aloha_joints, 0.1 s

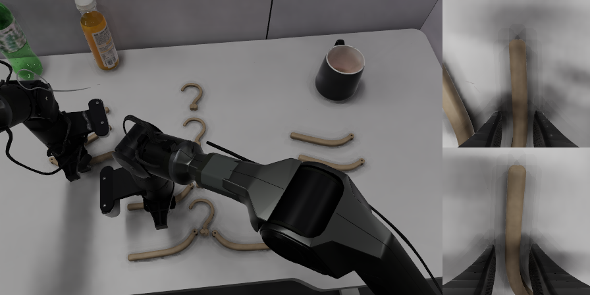R joints 55 140 -109 -2 65 -41, 284 76 17, 1 0 -100, 100 9 1, 26. L joints -9 120 -75 -5 46 71, 384 236 14, 2 -8 -100, -97 -26 0, 25. Camera 6 -18 714, 49 -4 -87, -7 -100 0
[-0.161, 2.100, -1.308, -0.092, 0.807, 1.235, 0.25, 0.963, 2.439, -1.895, -0.040, 1.127, -0.710, 0.27]

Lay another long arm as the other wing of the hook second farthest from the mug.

[-0.162, 2.099, -1.302, -0.091, 0.807, 1.234, 0.27, 0.963, 2.439, -1.895, -0.040, 1.127, -0.710, 0.27]
